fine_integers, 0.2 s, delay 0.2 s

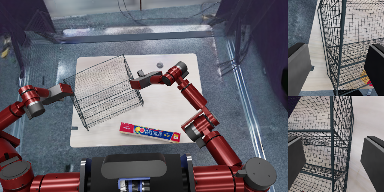R 532 -3 184, 38 52 -77, 49 -82 -31, 57. L 445 364 210, 27 -25 -93, 24 -92 32, 55. Camera 6 -28 1291, 36 -1 -93, -4 -100 -1
53154,-332,18359,-25317,-5552,-7089,5686,44492,36419,21035,27979,4108,3343,5500

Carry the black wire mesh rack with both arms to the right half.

53032,-116,17657,-25311,-5556,-7091,5504,44598,36210,20231,27979,4106,3328,5491
